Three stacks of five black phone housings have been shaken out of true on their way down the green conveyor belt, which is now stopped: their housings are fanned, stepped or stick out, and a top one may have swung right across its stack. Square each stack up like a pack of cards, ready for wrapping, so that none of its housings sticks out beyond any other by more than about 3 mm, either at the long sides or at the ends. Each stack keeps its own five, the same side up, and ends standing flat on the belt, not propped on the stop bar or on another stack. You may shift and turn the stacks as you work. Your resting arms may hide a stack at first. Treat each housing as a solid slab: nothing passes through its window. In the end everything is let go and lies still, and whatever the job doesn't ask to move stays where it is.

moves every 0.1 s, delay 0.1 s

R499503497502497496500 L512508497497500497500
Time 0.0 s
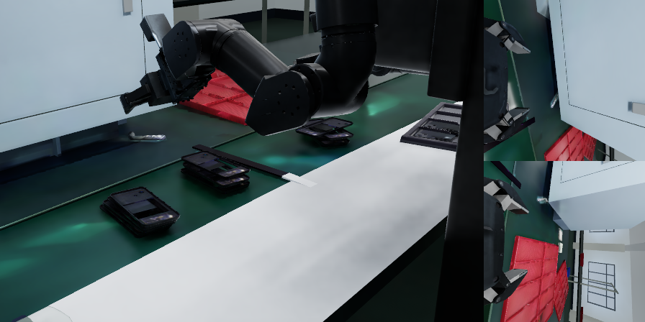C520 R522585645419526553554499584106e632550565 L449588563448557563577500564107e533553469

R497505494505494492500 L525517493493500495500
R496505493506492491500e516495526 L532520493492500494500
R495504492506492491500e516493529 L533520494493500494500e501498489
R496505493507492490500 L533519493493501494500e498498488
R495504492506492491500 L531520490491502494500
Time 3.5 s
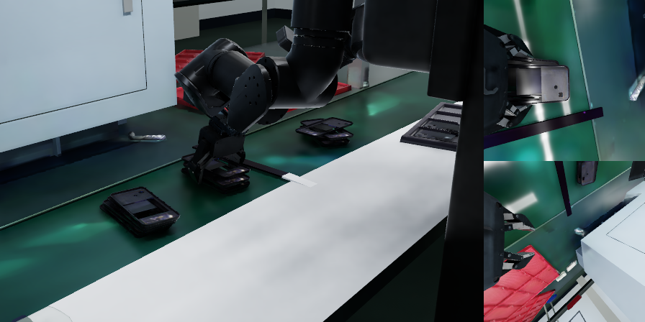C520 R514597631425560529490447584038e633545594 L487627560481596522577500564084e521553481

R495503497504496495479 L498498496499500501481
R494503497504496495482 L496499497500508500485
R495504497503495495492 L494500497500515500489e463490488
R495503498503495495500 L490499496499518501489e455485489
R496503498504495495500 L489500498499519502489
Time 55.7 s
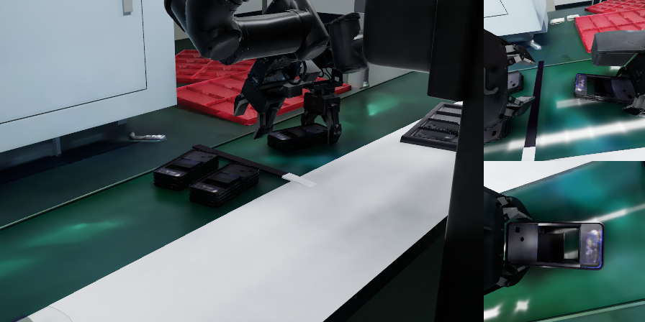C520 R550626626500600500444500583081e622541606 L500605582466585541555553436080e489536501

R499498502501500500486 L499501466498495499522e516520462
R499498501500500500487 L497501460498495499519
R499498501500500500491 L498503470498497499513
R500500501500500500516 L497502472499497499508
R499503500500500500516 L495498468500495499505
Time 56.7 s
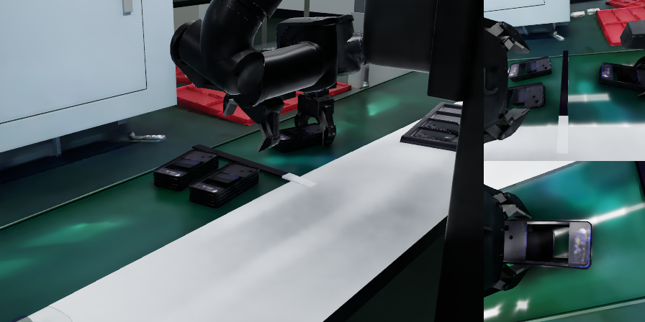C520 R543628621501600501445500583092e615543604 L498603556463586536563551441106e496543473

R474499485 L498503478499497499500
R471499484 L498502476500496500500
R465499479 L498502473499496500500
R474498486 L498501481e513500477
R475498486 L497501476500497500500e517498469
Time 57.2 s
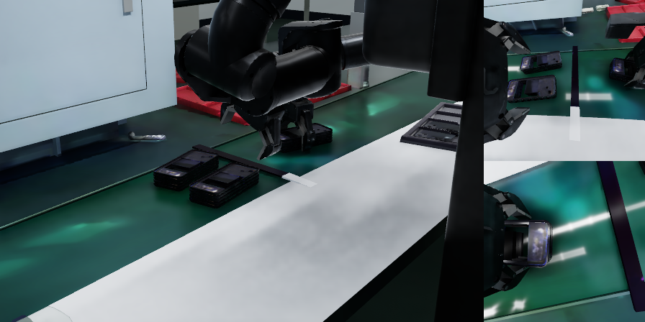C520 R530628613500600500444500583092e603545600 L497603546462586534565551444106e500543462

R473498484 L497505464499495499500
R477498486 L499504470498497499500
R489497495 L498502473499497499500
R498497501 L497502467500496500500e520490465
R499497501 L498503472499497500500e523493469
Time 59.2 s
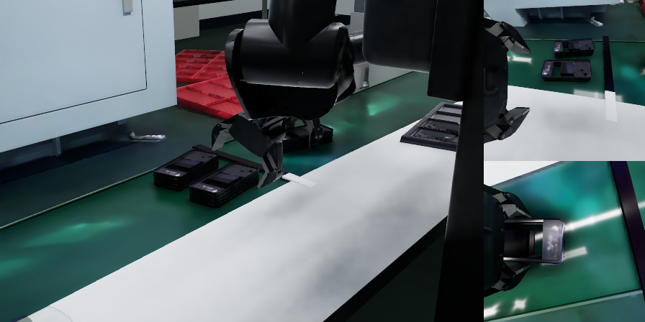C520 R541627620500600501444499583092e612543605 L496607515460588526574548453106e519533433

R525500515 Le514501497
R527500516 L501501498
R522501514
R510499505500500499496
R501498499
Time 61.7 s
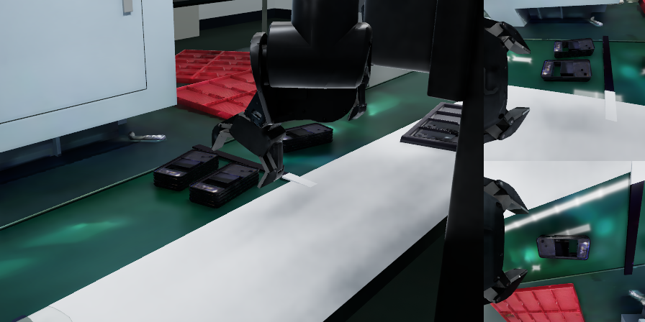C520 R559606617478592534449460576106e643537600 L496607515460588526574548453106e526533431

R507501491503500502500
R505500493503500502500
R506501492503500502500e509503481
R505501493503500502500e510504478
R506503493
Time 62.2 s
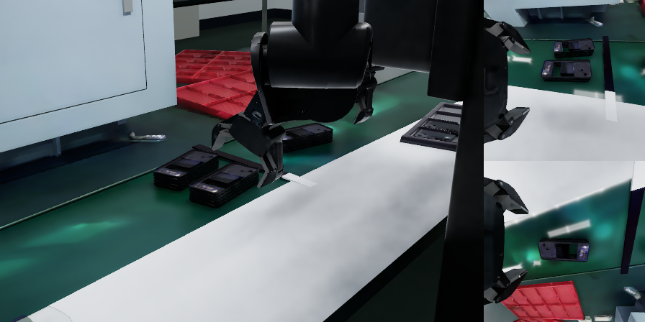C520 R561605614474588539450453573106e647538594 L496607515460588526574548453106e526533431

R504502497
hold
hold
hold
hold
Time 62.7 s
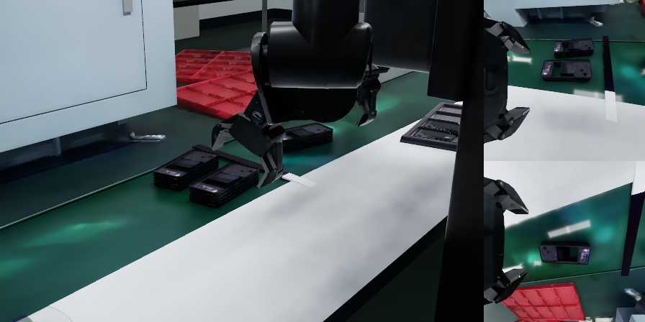C520 R562606613475588539451453573106e649538591 L496607515460588526574548453106e526533431

hold
hold
hold
hold
hold
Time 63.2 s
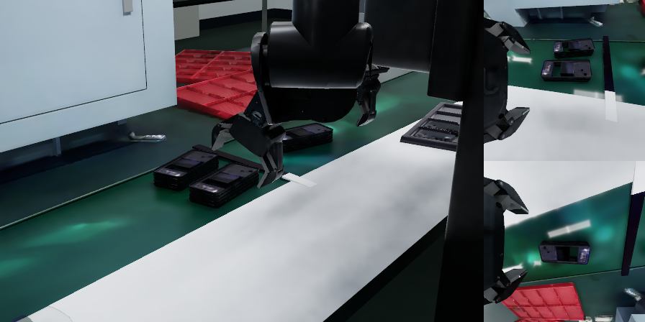C520 R562606613474588539451453573106e649538591 L496607515460588526574548453106e526533431

hold
hold
hold
hold
hold
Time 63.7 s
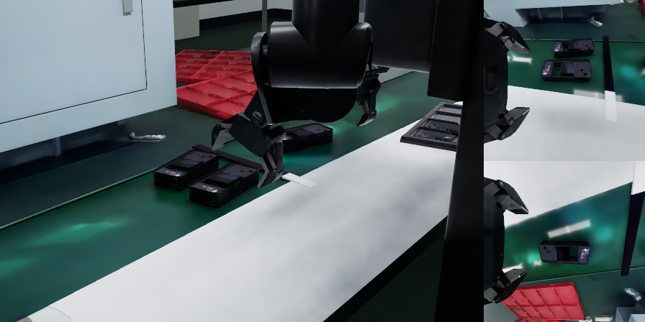C520 R562606613474588539451453573106e649538591 L496607515460588526574548453106e526533431

done
